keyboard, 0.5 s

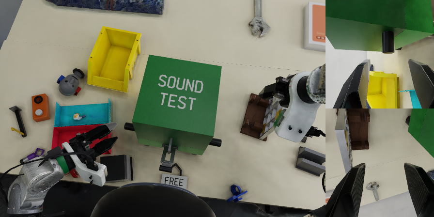R 238 489 239, -16 94 30, -94 -24 25, 42. L -116 568 182, 76 27 58, -7 94 -34, 42. Camera 683, 0 92 40, 100 0 0

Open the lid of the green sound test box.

R> x2 L> d33 f10 w19 i1 e1 x1
